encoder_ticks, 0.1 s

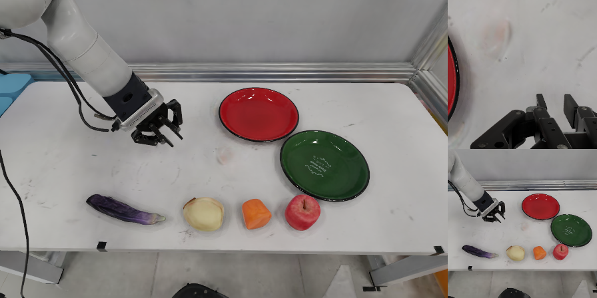R joints 46 29 169 -120 -71 -81 -55, 422 145 76, 28 -24 -93, -86 37 -35, 26. Camera 151 -165 526, 53 32 -78, 51 -86 0
2570,2373,3973,678,1239,1130,1424,26

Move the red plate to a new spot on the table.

2534,2360,3978,722,1224,1168,1300,21
